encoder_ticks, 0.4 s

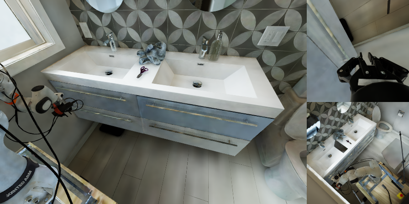R joints 69 71 -10 -94 47 172 -55, 371 501 -344, 13 12 -98, -96 25 -10, 29. Camera 122 -491 451, 61 35 -71, 45 -89 -5
2834,2851,1936,981,2588,4000,1420,29

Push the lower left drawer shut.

2805,2767,1955,904,2589,3886,1395,78
